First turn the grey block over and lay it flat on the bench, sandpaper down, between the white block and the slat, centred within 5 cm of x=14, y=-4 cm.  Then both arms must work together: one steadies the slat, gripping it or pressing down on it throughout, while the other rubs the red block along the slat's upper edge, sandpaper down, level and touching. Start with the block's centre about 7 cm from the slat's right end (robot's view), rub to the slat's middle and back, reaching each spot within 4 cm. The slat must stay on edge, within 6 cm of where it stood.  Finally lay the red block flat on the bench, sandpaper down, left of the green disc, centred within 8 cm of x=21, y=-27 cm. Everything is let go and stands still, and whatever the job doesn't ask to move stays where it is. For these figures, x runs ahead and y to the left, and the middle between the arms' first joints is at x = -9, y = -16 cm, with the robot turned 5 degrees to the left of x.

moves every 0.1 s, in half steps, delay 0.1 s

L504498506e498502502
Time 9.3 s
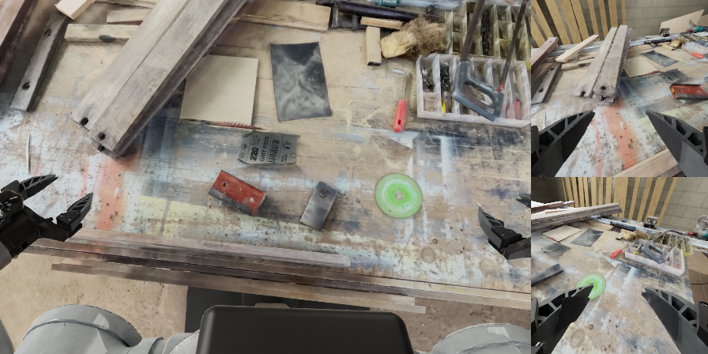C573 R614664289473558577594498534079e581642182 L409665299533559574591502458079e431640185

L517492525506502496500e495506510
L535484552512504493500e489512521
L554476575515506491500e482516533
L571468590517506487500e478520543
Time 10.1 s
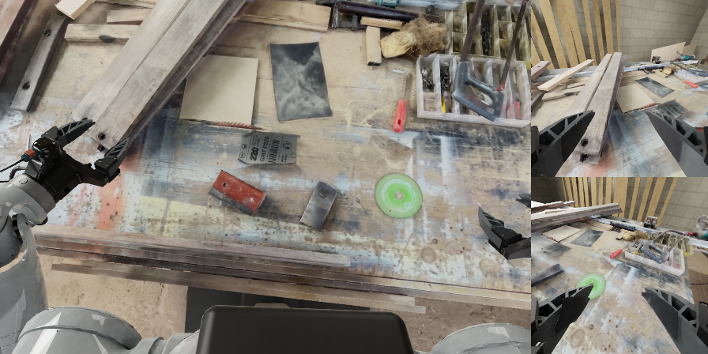C573 R614664289473558577594498534079e581642182 L433654329545537582588496453079e423645201

L636450585509512482500e466510578
L640458570505514486500e466504580
L641470554499514490500e466498582
L636486537492512496500e466492582
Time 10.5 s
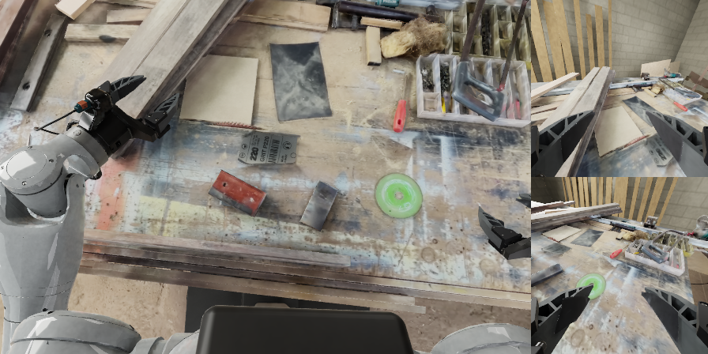C573 R614664289473558577594498534079e581642182 L460645345554529579584487448079e416646216

L627502523490512501500e468484578
L612518508488512507500e468478574
L594534495483508513500e468474568
L575546486483506519500e471470563
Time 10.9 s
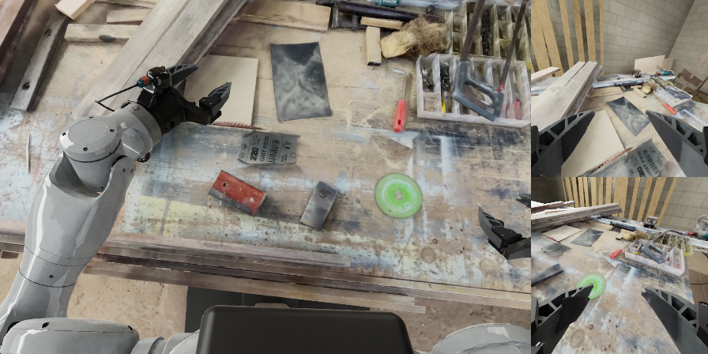C573 R614664289473558577594498534079e581642182 L481649348556539573582485445079e410643231

L555556479483506521500e473468555
L533562476483504523500e475466547
L515562473485502525500e478466541
L501558474487500525500e480468533
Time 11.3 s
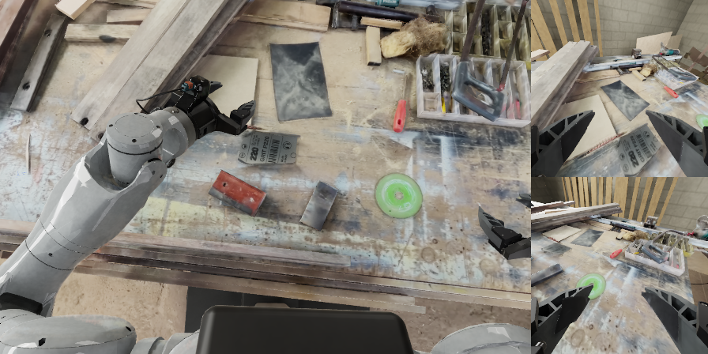C573 R614664289473558577594498534079e581642182 L488661344549556567584492446079e405637241

L491552475489500523500e483472527
L487542479491500520500e487476521
L489530483493500516500e491482516
L495516490495500510500e495490510
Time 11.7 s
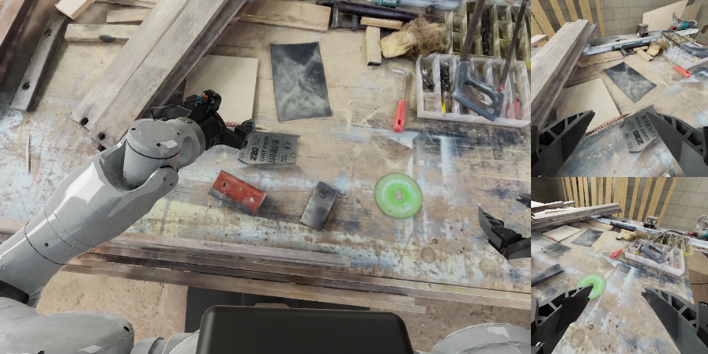C573 R614664289473558577594498534079e581642182 L486670340539567563585500447079e402632245

L498506496e498496504
hold
hold
hold
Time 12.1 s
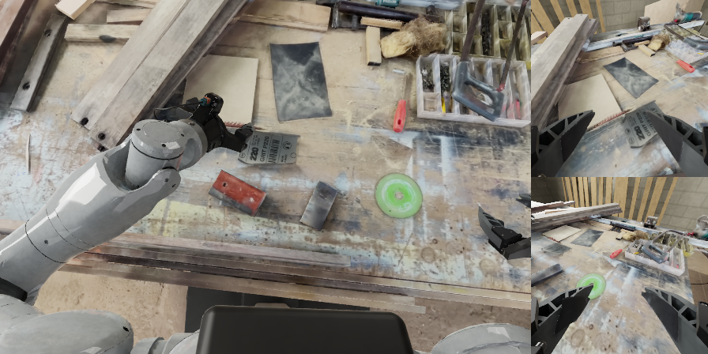C573 R614664289473558577594498534079e581642182 L486671340538568563585501447079e402632247

hold
L508500498500500498500e502502502
L530500498498498492500e509508511
L562500493493498484500e521516525
L593500487489498477500e532522538
L613500482487498475500e543524550
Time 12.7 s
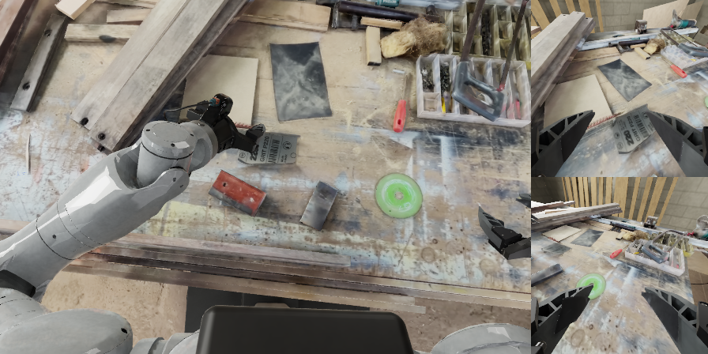C573 R614664289473558577594498534079e581642182 L497671338544566560585490449079e406634251

L632504467483500477500e553522563
L641508451477502481500e562516573
L642516433473504489500e570506580
L631524419472504499500e574496584
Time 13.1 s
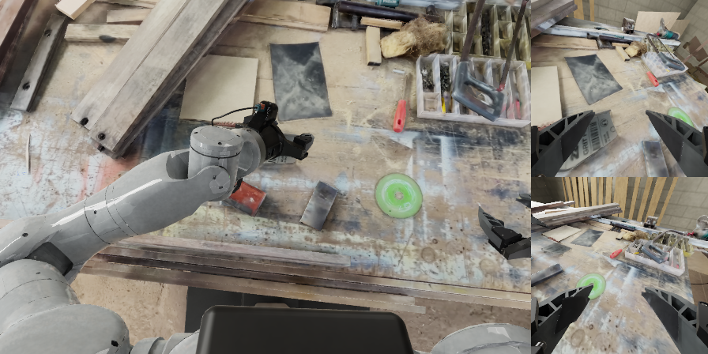C573 R614664289473558577594498534079e581642182 L524674329553569549583469453079e418636265

L611536404472506508500e578484584
L582546396475508519500e578474580
L548554396478508531500e576464574
L515558403482508539500e576458568
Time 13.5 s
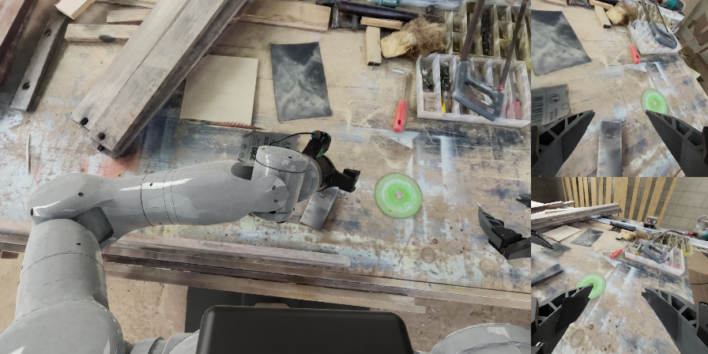C573 R614664289473558577594498534079e581642182 L541683307545584532585470457079e433632280

L486556419488508541500e569454558
L465550438494506542500e560454547
L456538458498502538500e550460535
L459526474500502530500e539470524
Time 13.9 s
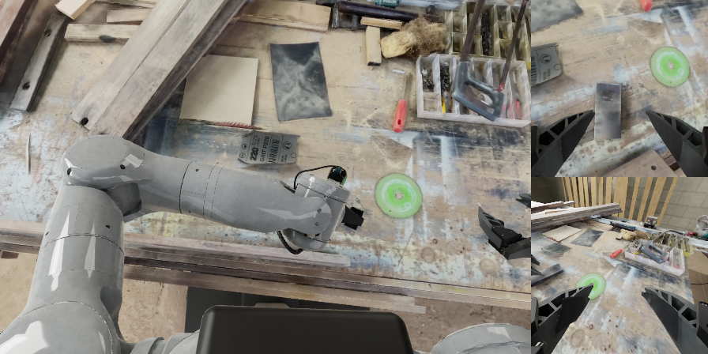C573 R614664289473558577594498534079e581642182 L536693293519595524590493456079e445625290

L473514489501502518500e523480513
L490506497502500508500e512492507
hold
hold
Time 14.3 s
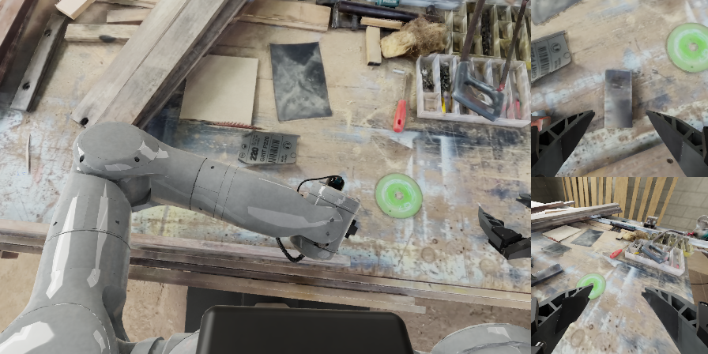C573 R614664289473558577594498534079e581642182 L532695292511596525590501456079e449622293

hold
hold
L500512498500500500491
L500524500500500500491
L500526500500500500495e507482510
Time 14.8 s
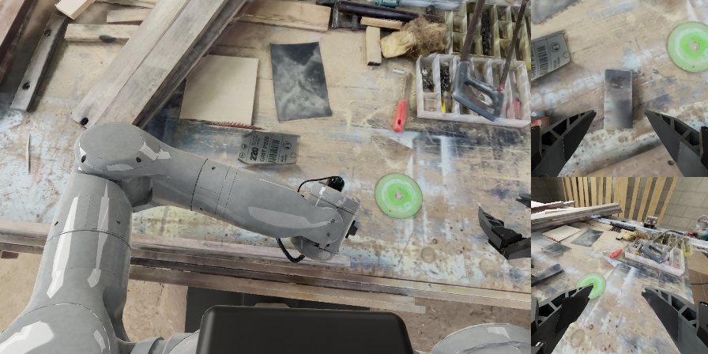C573 R614664289473558577594498534079e581642182 L532697292511596525590501456071e449621293

L500524500e511474515
L498520506
L498520502
L502518500
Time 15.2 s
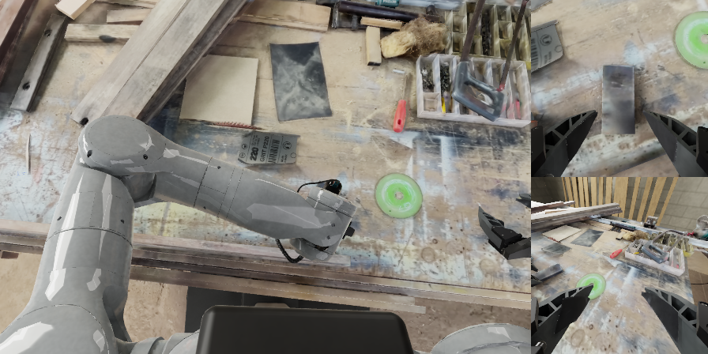C573 R614664289473558577594498534079e581642182 L532702292511596525590501456070e451619294

L502516498e510484509
L500512498e511478511
L498504504502502500466
L500502502500500500466
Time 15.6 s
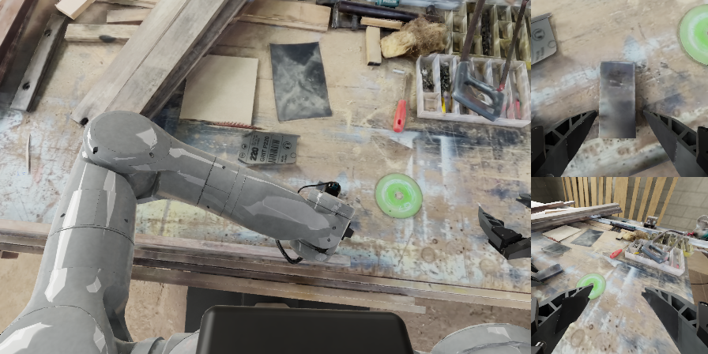C573 R614664289473558577594498534079e581642182 L532704292511596525590501456057e452618295

L502500500500500500480
L500500500500500500486
L500500500500500500486
L500500500500500500486
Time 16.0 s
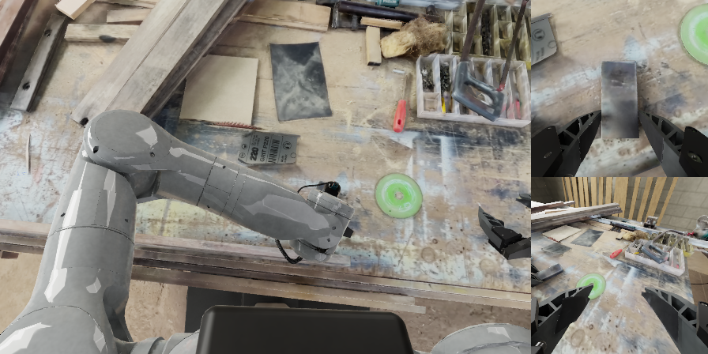C573 R614664289473558577594498534079e581642182 L532704292511596525590501456051e451617295

L500488500
L500476500
L502454504503500482490
L502440506508500466490e432464502
L491438510510502464490e414462495
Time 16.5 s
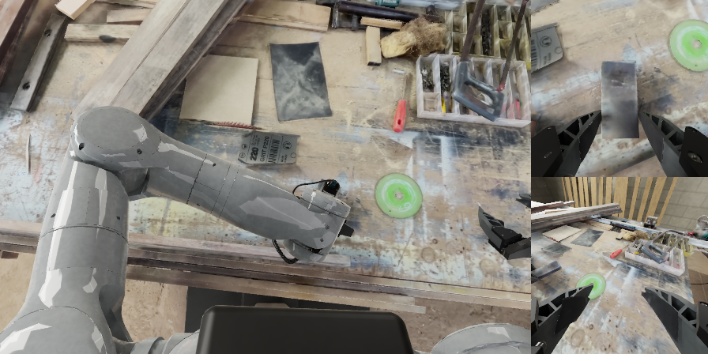C573 R614664289473558577594498534079e581642182 L532696292523594527590491456051e444614295

L483440511510504464490
L475446517510500464490
L471448518510500464490
L469452520508502464490
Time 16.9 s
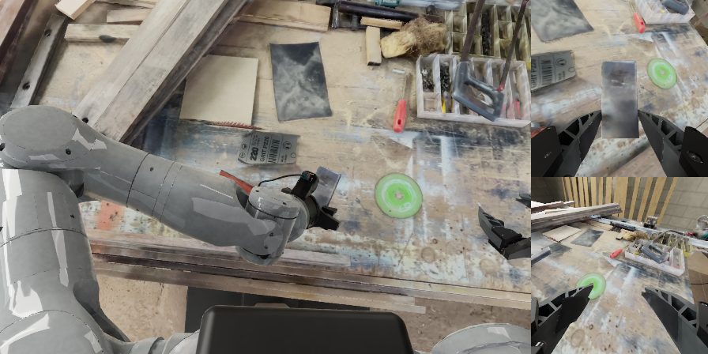C573 R614664289473558577594498534079e581642182 L529685296547582533583471453051e425608289

L465454522508500464490
L463456526510498464490
L463458524508500464490
L463458526508500466490
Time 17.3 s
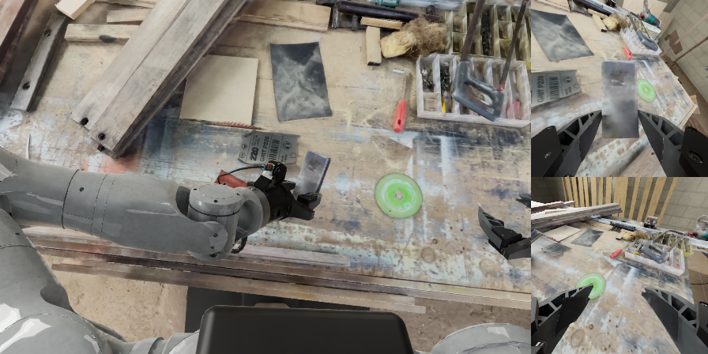C573 R614664289473558577594498534079e581642182 L523675301568563537572452450051e406604276

L462458528510498466490
L462458528510500464490
L460462528508500466490
L460462532508498466490
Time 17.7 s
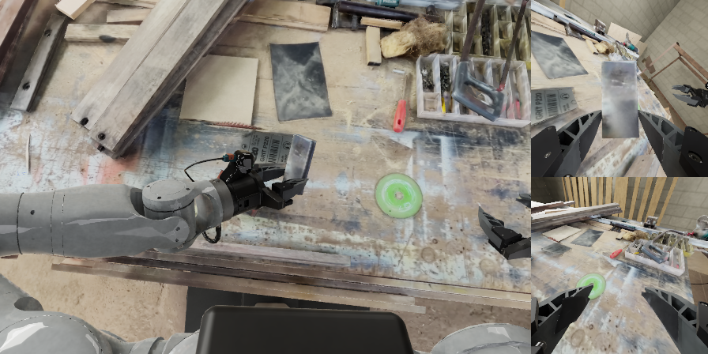C573 R614664289473558577594498534079e581642182 L516665306582540540557438445051e395602263

L462460530510498464490
L460462530510498466490
L460462530508498466490
L469468526508500464490
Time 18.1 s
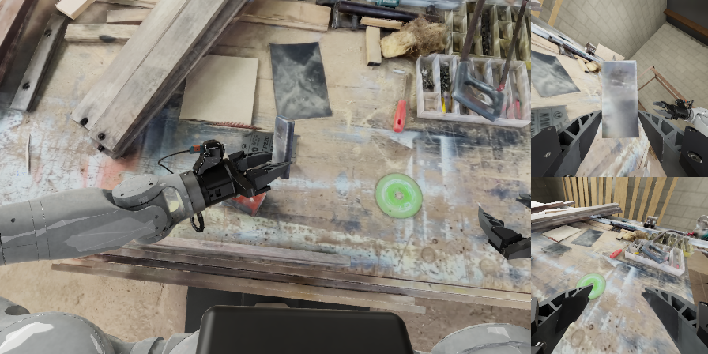C573 R614664289473558577594498534079e581642182 L510655311590514542538429441051e392602256

L477478519510500466490
L487494509505500482490
L496502504
hold
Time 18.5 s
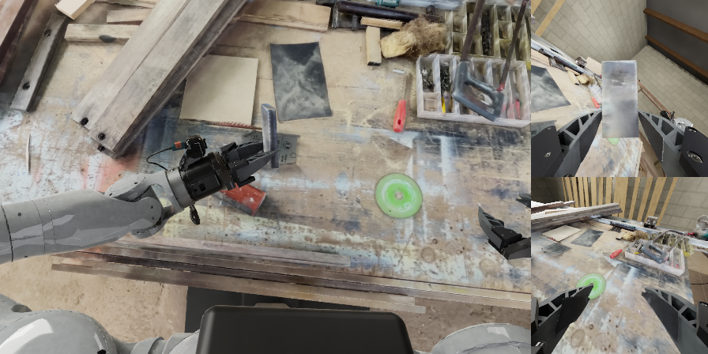C573 R614664289473558577594498534079e581642182 L506653314591499542528427438051e393603257

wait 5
R494502504502498502500e500502502
R475506515503496512500e500508508
R448512531507492524500e499514518
R423514546508486534500e498522530
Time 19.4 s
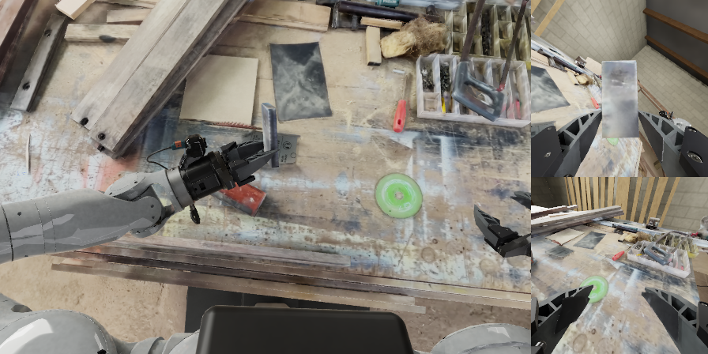C573 R608665292466553578593505537079e580644185 L507653314591499542528427438051e393603257

R401514557510482545500e498528538
R380508564513478553500e498530546
R364500567513476559500e495532552
R352490566511472561500e495534560
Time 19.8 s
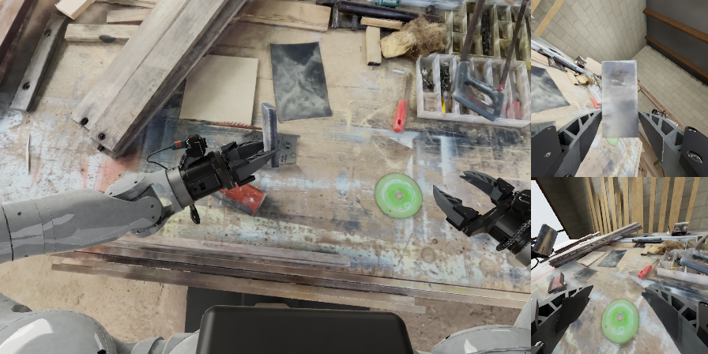C573 R585666304440529574579533551079e580649193 L507653314591499542528427438051e393603257

R344482562509468563500e494532568
R343472554507466564500e494530572
R345466546503464562500e494526574
R352464536499462558500e494522576
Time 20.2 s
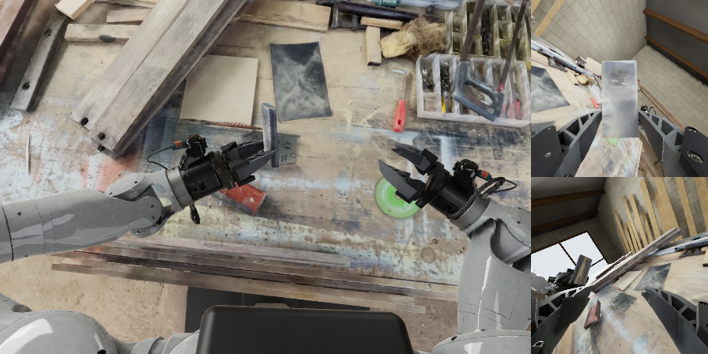C573 R554661315419492558543559568079e579655206 L507653314591499542528427438051e393603257

R360462527497462552500e494518576
R369464519494464546500e492514572
R381468512492464542500e492510570
R398476507490468536500e492506566
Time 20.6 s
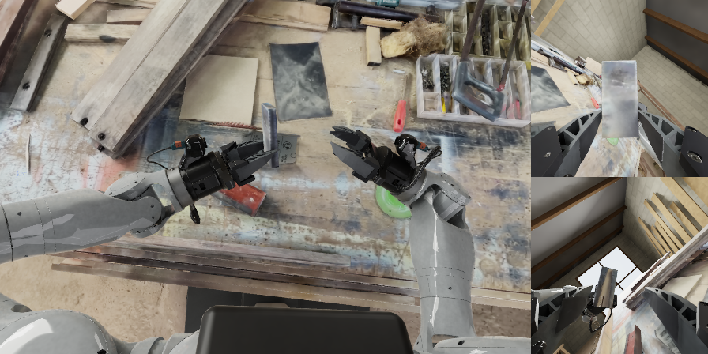C573 R528653319414464537501570571079e578658219 L507653314591499542528427438051e393603257

R412482503491472528500e495502558
R426486502491474522500e495500550
R442490501491480516500e496500542
R458494500493486510500e497498528
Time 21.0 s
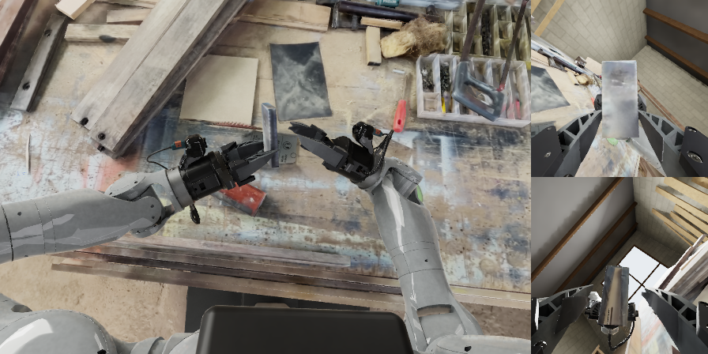C573 R513650320416451525477573564079e577658229 L507653314591499542528427438051e393603257

R474500499496490504500e497500518
R490500499e500500508
hold
hold
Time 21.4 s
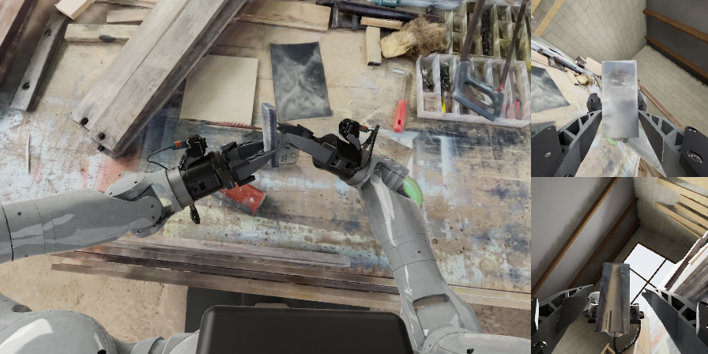C573 R510650320416451523473574562079e576658232 L507653314591499542528427438051e393603257

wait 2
R492490502502502502500 L500502498
R484482503
R484484503 L498502500
R484486503500500500490
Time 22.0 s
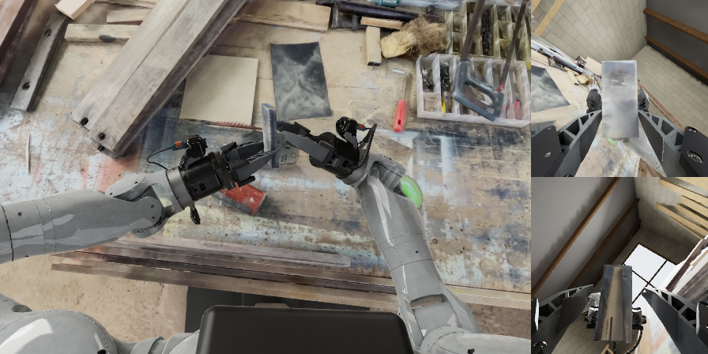C573 R508647320417450523473573563079e575658232 L507653314591499542527426438051e393604257

R480484503500500500490
R488486501500500502494
R492492500500500502495
R492494502e508498502
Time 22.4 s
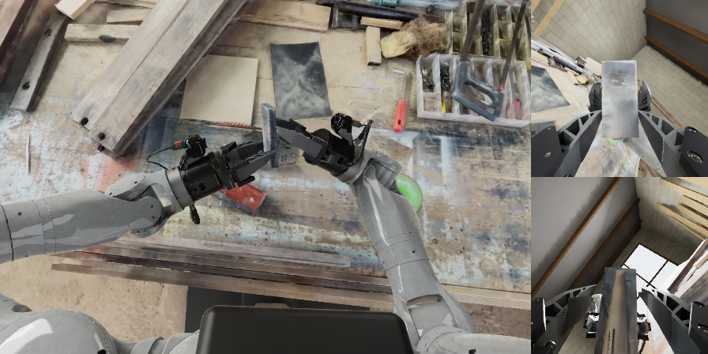C573 R505645321417449523473573563069e574659232 L507653314591499542527427438051e393604257

R494496502500500500467e508498502
R496500500500498498469
R500500500500500498482
R500500498500500500485
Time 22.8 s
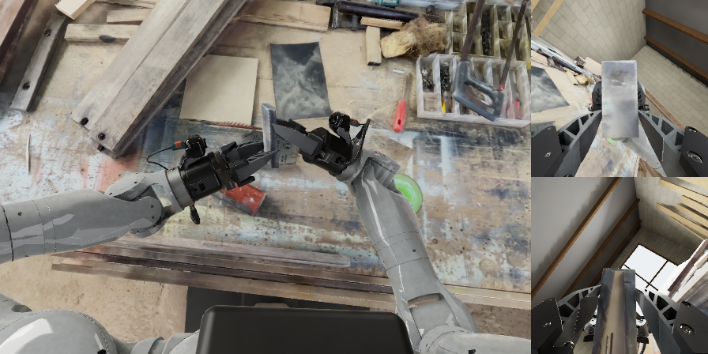C573 R504645321417450523473573562052e574658232 L507652314591498542527427438051e393604257

R500498498500500500485
R500500498500500500485
L500502500500498500514
L500502500500498500512
L500500500500500500508
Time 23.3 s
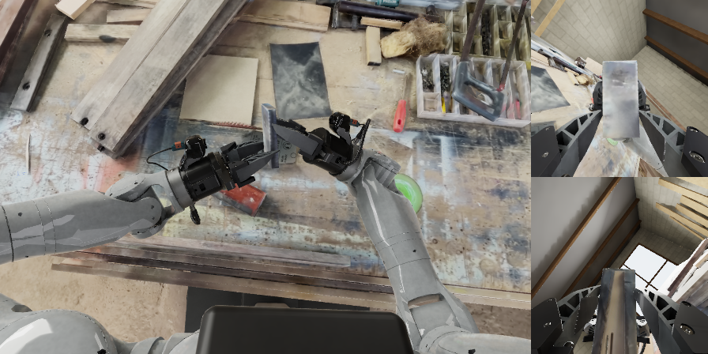C573 R504645321417449523473573562052e575658232 L506653314590499543528427438061e393604257

hold
hold
hold
R506492502 L496488498
R512484503 L490478497
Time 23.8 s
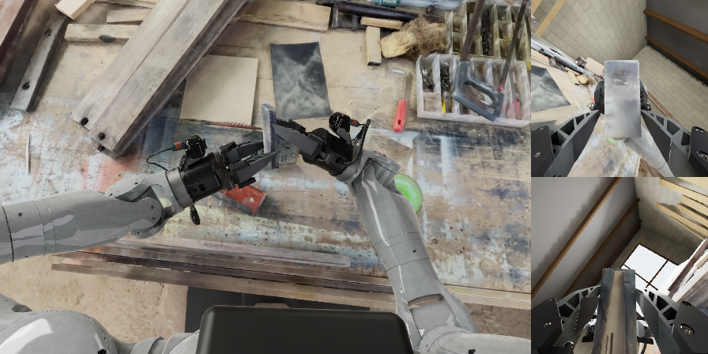C573 R505644320417449523472573562052e575658232 L506653314591499542528426438062e392603255

R522470507 L478462495
R530462508 L472448495
R526462505 L476448497
R518468505 L484456497
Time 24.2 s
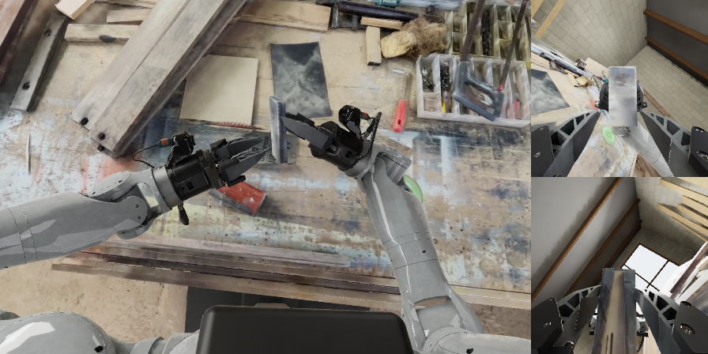C573 R509637322417449523473573562052e577658232 L501645313591499542528426438062e389599249

R510482503 L492476500
R504494502 L498490500
R502502500
hold
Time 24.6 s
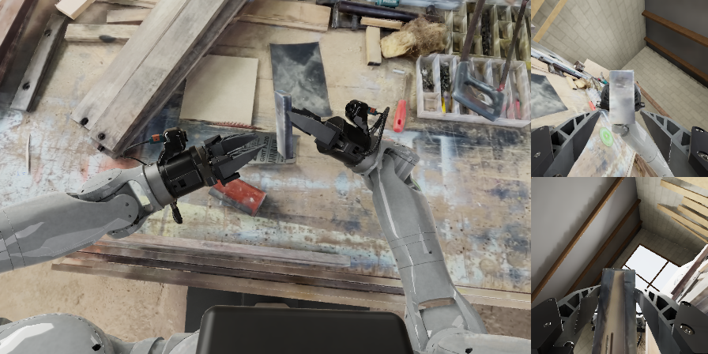C573 R510635322417449523473573562052e578658231 L501642312591498542528427438062e388597246

L498498502502500502500e498498496
L492498502508502504500e498498494
L484496501516504507500e497496490
L474498501523504511500e495494484
L464502500531506514500e495492480
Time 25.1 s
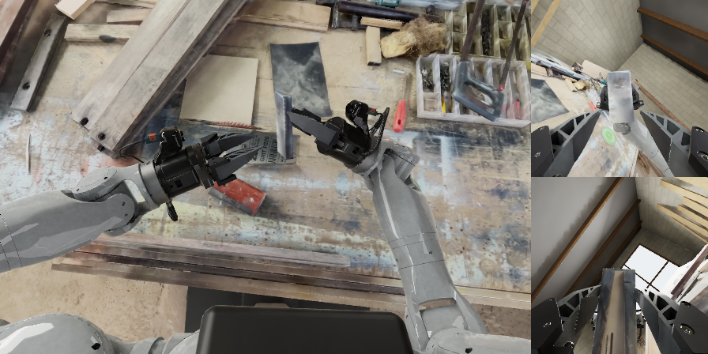C573 R510635322417449523473573562052e578658231 L498641312592499539529435430062e388597244

L456506498535510518500e495492476
L448516495537512524500e494490472
L440526491538514530500e494488468
L431536486538516534500e496486466
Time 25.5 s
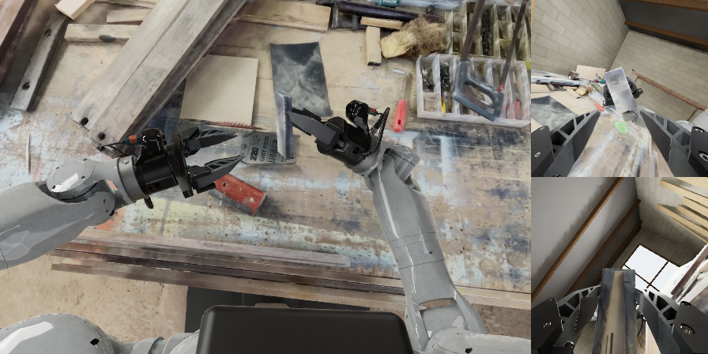C573 R510635322417449523473573562052e578658231 L488644309595505530529462412062e387595238

L419546482538518538500e496486464
L407560479534520544500e496486462
L393568478529520548500e498486462
L379572476525520551500e498486460
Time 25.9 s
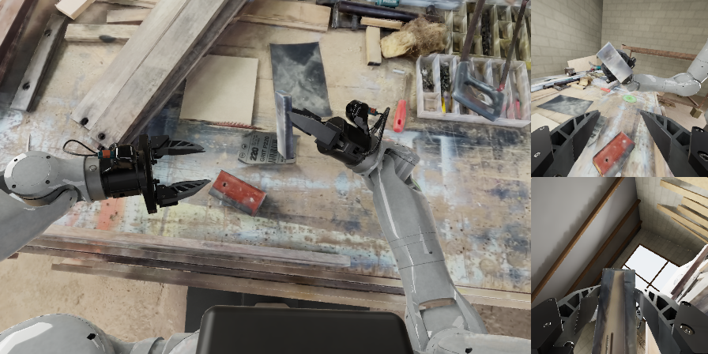C573 R510635322417449523473573562052e578658231 L470656303594529518520494402062e386592231

L365574473519520553500e500484460
L353572470515518555500e502484462
L344568464509516555500e502486462
L340560459503514554500e504486464
